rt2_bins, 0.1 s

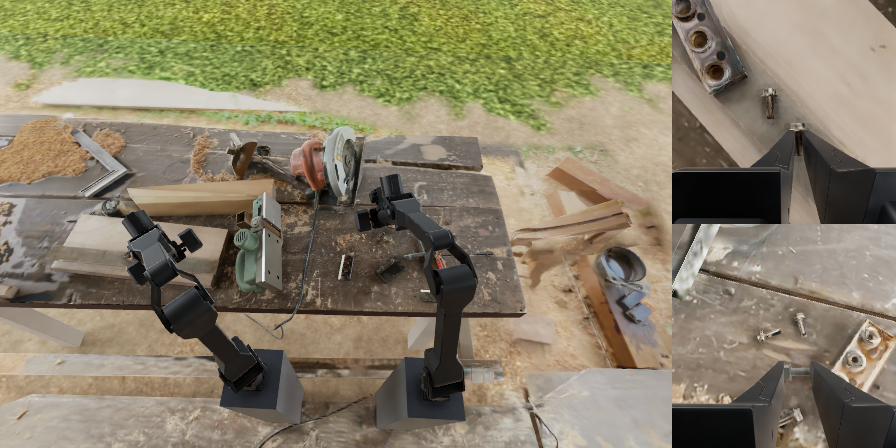R 474 -99 42, 48 15 -87, 28 -96 -1, 15. L 289 504 58, 30 27 -91, 69 -72 1, 5. Camera -134 17 965, 53 2 -85, 5 -100 1

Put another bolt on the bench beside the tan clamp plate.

0 129 129 122 128 127 128 255 128 128 129 128 128 128 191
